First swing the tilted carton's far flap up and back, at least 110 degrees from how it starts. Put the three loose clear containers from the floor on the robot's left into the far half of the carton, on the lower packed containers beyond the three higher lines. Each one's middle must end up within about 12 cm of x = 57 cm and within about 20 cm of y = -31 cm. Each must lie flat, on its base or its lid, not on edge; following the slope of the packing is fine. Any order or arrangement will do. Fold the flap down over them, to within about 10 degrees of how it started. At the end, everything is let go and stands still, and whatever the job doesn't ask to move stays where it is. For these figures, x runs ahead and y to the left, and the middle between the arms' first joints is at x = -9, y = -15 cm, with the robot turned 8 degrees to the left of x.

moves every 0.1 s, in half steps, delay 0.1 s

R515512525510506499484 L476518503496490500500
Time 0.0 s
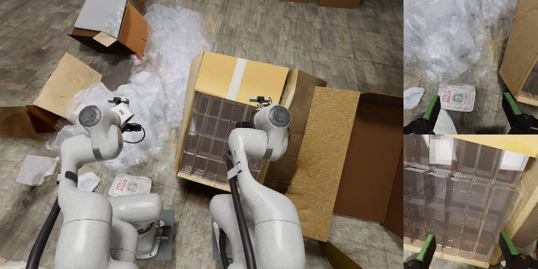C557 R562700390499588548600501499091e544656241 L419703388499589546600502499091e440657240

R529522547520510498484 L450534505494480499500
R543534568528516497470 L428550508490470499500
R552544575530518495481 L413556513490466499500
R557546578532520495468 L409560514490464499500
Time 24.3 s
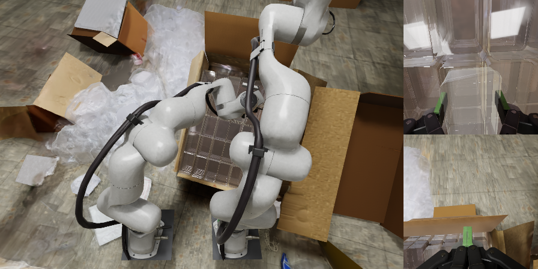C557 R597617467519566573596502473000e551632320 L564728442515582555596502472073e461645341

L496498496
L496500496
L496500496
L496500496
L496500496
L496500496
L496500496500500502518
L496500496500500502518
L496500496500500502518
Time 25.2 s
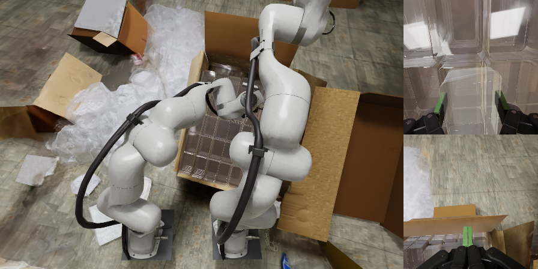C557 R597617467519566573596502473000e551632320 L564728442515582556596502472077e461645341

L496498496500500502510
L496498496
L496498496
L494500497
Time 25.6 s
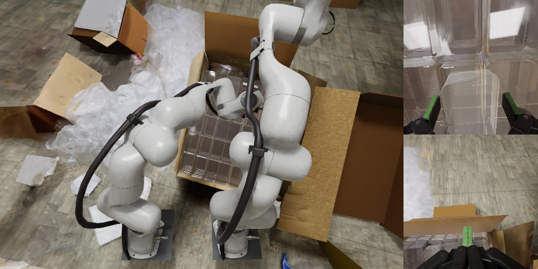C557 R597617467519566573596502473000e551632320 L564728442515582556596502472091e461645341

L494500499
L494502499
L496500498
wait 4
L497488492
L496476482
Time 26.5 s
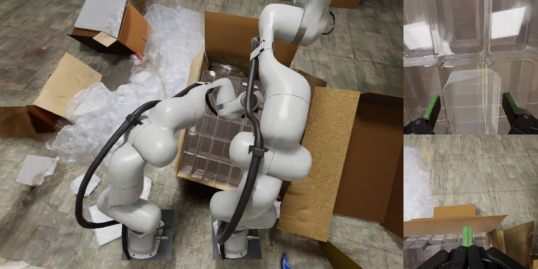C557 R597617467519566573596502473000e551632320 L563728442514582556596502472091e461645340

L483438458
L471404435
L433394437498500502500
L398398447496500502500
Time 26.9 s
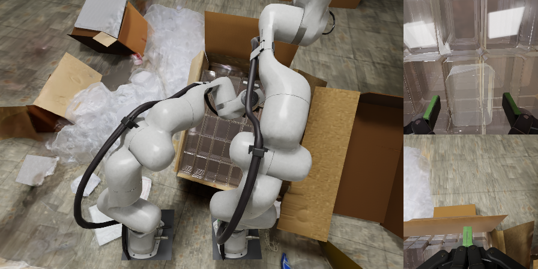C557 R597617467519566573596502473000e551632320 L563722438515582555596501472091e460642336

L376432473494500505500
L375462493494500505500
L384486502494502505500
L396496507494502503500
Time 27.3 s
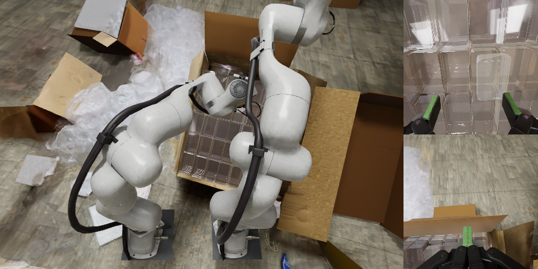C557 R597617467519566573596502473000e551632320 L548708433513584553596502473091e452634321

L405496512
L409490514498504500500
L411486516498504498500
L411484518
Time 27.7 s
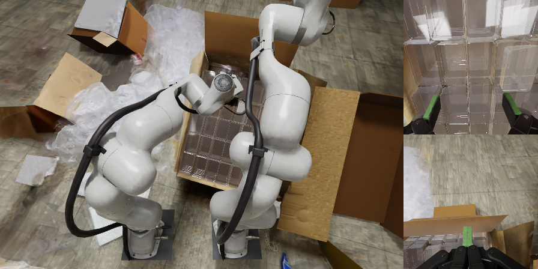C557 R597617467519566573596502473000e551632320 L530707434511587548597503474091e447632314

L412484520500504498500
L410484520500504500500
L412486520500504500500
L412486520498504500500
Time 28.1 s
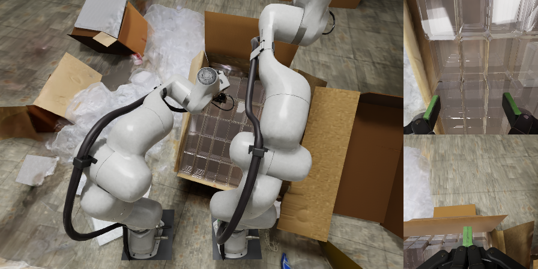C557 R597617467519566573596502473000e551632320 L516705436511588546597502474091e444631308

L409486518
L407486518496504500500
L407488516496504502500
L407492514494502503500
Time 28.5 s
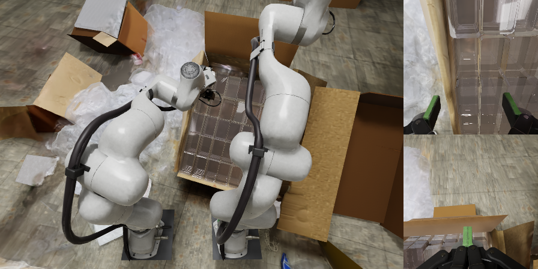C557 R597617467519566573596502473000e551632320 L501703439512589544596501473091e442630305

L407496510494500503500
L409500510494498503500
L408508504494494503500
L407516500494490505500
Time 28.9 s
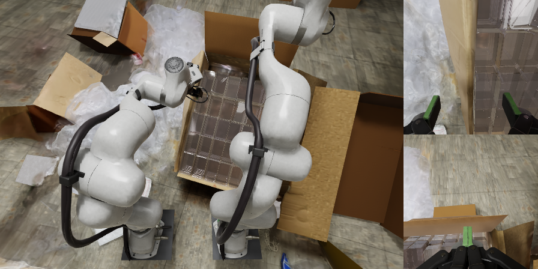C557 R597617467519566573596502473000e551632320 L487702440510590542597500475091e439630302

L409522496494488505500
L411528492494486503500
L410532490494484503500
L410536488494484503500
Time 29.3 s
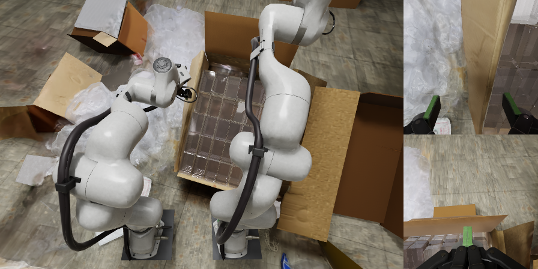C557 R597617467519566573596502473000e551632320 L473706439507592539598500482091e438630300

L410536486496482502500
L412536483496480502500
L412534483496480502500
L413532481498478502500
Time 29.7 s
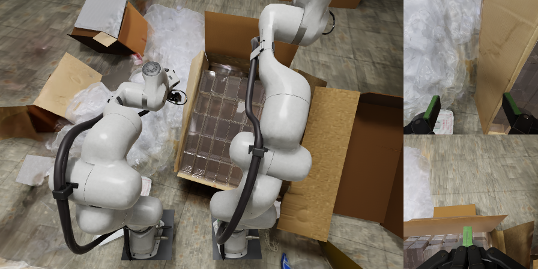C557 R597617467519566573596502473000e551632320 L461711437503593536600500490091e437630298

L413532481498476502500
L413532479498476502500
L411532479498476504500
L411532479498476504500
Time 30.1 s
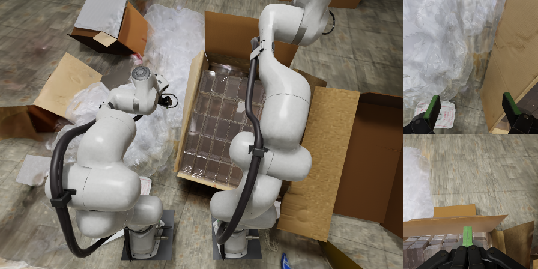C557 R597617467519566573596502473000e551632320 L447717432500595532600499503091e437630295

L411532479499476506500
L411532477501476506500
L411532475500474504500
L411532475500474504500
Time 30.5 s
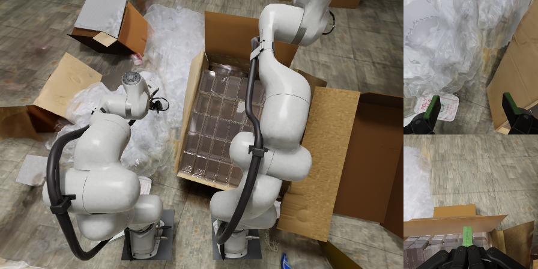C557 R597617467519566573596502473000e551632320 L436722427497596528599499513091e436630293

L411530475500474504500
L413530473501476506500
L413530473501476506500
L414530471503474506500
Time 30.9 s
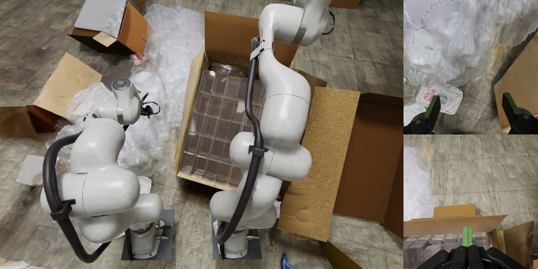C557 R597617467519566573596502473000e551632320 L422729420495597524596499527091e436630292

L414530471503474506500
L414530469501474506500
L414530467500474504500
L414530465500472504500
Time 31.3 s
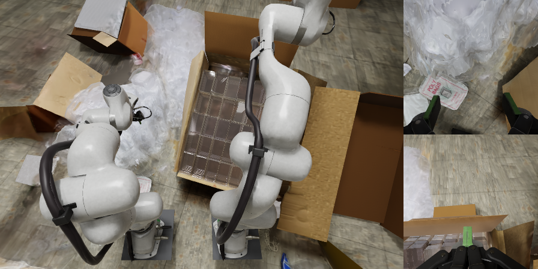C557 R597617467519566573596502473000e551632320 L410734413492598520592499539091e436631290

L414530465500472504500
L414530463501472506500
L416530463501472506500
L416530463501472506500
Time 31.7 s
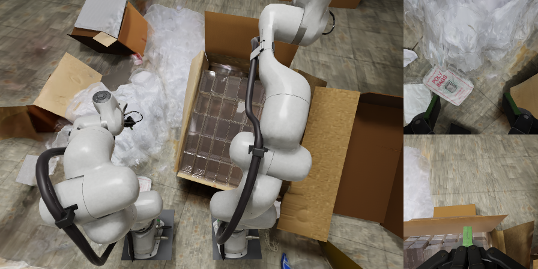C557 R597617467519566573596502473000e551632320 L400739406492598516586499551091e436631290

L415532461500472504500
L415532461500472504500
L415534461500472504500
L415536461501472506500
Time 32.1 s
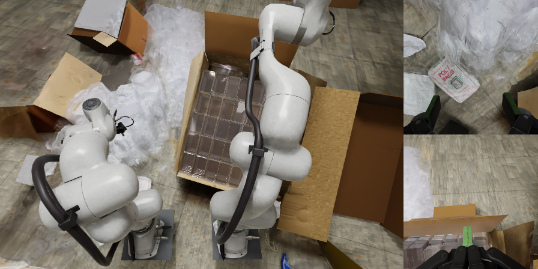C557 R597617467519566573596502473000e551632320 L390745398492599512578499563091e436631290

L415540461499470506500
L415542461498470504500
L415548461498472504500
L413552461498472504500
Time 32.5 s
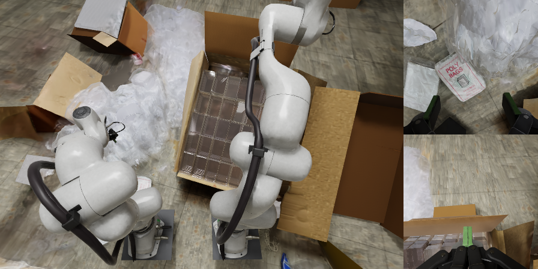C557 R597617467519566573596502473000e551632320 L379750388492599509566499575091e436631291

L415554461498472504500
L415556461496472504500
L415556461496472504500
L415556461496472504500
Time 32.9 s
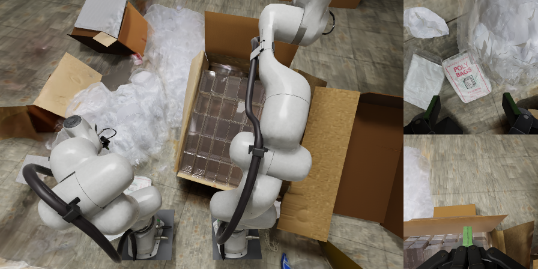C557 R597617467519566573596502473000e551632320 L371757380493600507556498583091e434630294

L417558459498472504500
L417560457498472504500
L417562457498474504500
L419562454498474502500
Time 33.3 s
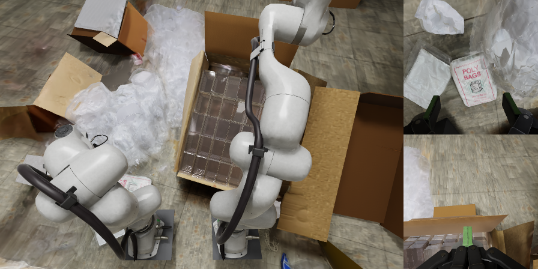C557 R597617467519566573596502473000e551632320 L362764372494600504543499590091e429630299

L421562454498472502500
L419562456498472502500
L417562457498474502500
L415562455496474502500
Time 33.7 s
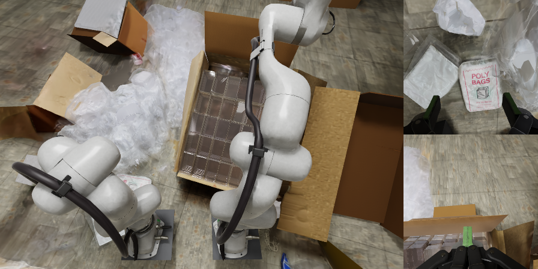C557 R597617467519566573596502473000e551632320 L354773362496600503530499595091e424631304

L412562453496476502500
L410564451496478504500
L410564449496478504500
L412566447496478504500
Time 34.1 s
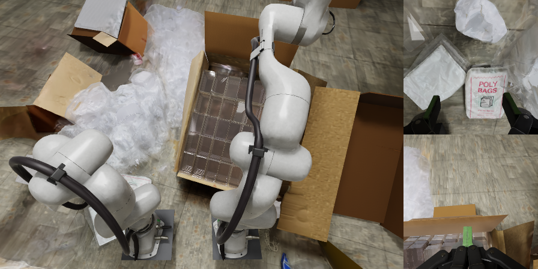C557 R597617467519566573596502473000e551632320 L346781353498600502513499599091e417633312

L413566443496478502500
L413566441496480502500
L415568441496480502500
L417568441496480504500
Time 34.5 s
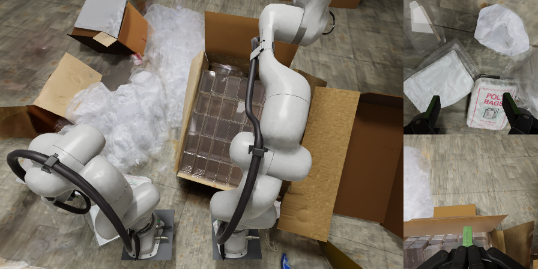C557 R597617467519566573596502473000e551632320 L340788344499600501500499600091e410636318

L419570442496480504500
L423572442496482502500
L425572440498482502500
L427574437498482502500
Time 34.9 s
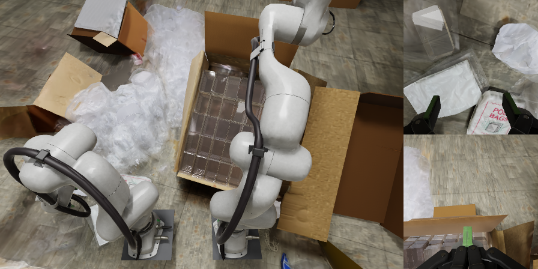C557 R597617467519566573596502473000e551632320 L332796334500600501487499599091e401640322

L429574435498480502500
L431576435498480502500
L433574439498482504500
L440570446498484504500
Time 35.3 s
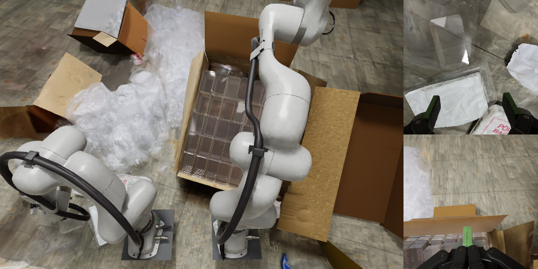C557 R597617467519566573596502473000e551632320 L326804323501600501475500597091e391646322

L447562455498488504500
L452554465498492504500
L455546473498494504500
L457542478498496504500
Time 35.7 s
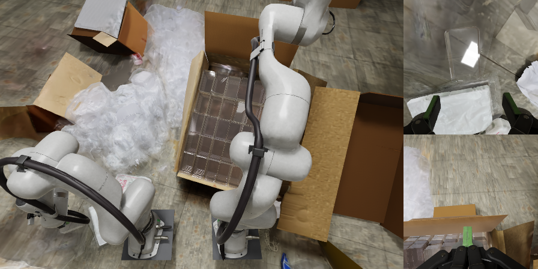C557 R597617467519566573596502473000e551632320 L322811314502600500465500594091e383652321

L462538482498496504500
L464534486
L466534488500498504500
L466532488
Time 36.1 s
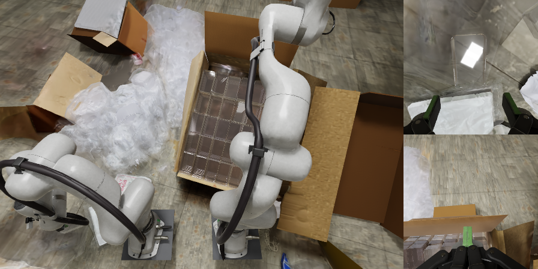C557 R597617467519566573596502473000e551632320 L320813311502600500461501592091e380654320

L468532487500500504500
L469530489
L471528493
L474524499
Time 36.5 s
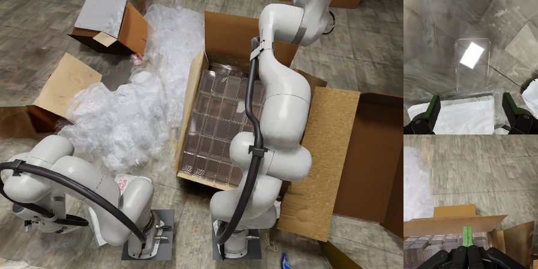C557 R597617467519566573596502473000e551632320 L318815309502600500460500591091e379656320

L476522501
L478520502
L478520502
L478520500
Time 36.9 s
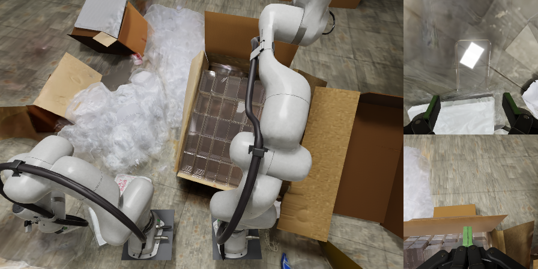C557 R597617467519566573596502473000e551632320 L318815309502600500459501591091e378656319

L480518500
L486516500
L492510499
L496502500
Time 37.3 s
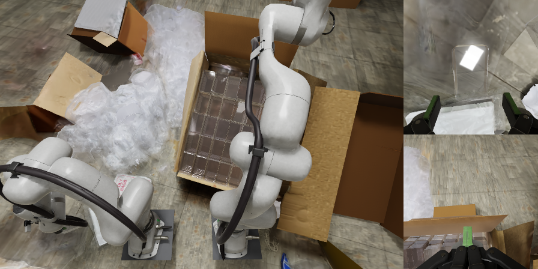C557 R597617467519566573596502473000e551632320 L316818309501600500461500592091e376658319

hold
L500494502
L502494502
L504494500
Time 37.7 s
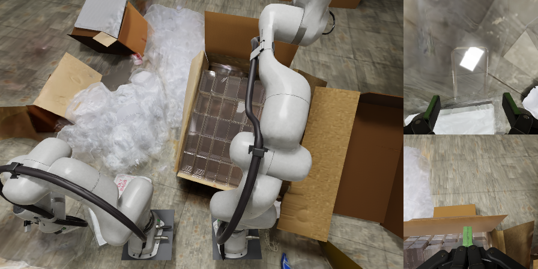C557 R597617467519566573596502473000e551632320 L315818309500600500461500592091e375659319

L504494500
L504494500
L504494500
L504494500
L504494500
L508524501
L512554503
L514572502
L512588499
L506596497
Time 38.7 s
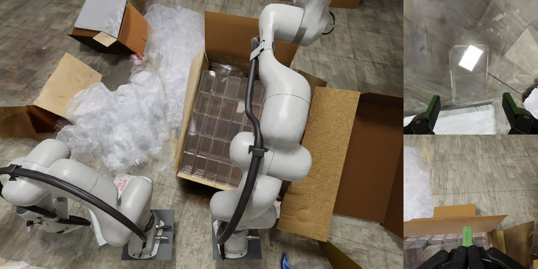C557 R597617467519566573596502473000e551632320 L316821310500600501461499592091e374661319

L496594498
L490594499
L488582499
L486572500
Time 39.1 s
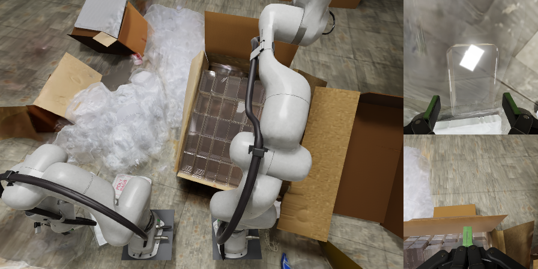C557 R597617467519566573596502473000e551632320 L319833309501600500461500592091e368669318

L486552500
L488536501
L488526501
L490520501
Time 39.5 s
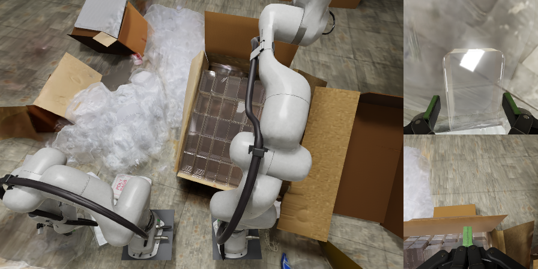C557 R597617467519566573596502473000e551632320 L318838309501600500461500592091e364674317

L492518501
L494520501
L496518500500498500460
L498516500500498500460
